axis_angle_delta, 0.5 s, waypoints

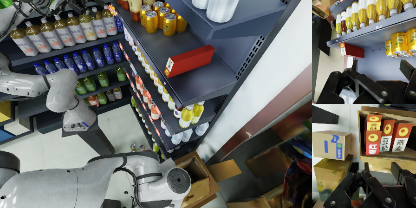R 428 -310 -310, -1 -3 -100, 96 29 -2, 52. L 287 423 158, 77 -37 -52, 43 90 -1, 88. Camera 353 -344 545, 13 52 -85, 97 -24 0

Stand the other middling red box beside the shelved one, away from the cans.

right position: -0.7 0.3 -11.6; rotation: 0.43 0.90 -0.10 2.6; gripper: 5.2
left position: 0.0 0.0 0.0
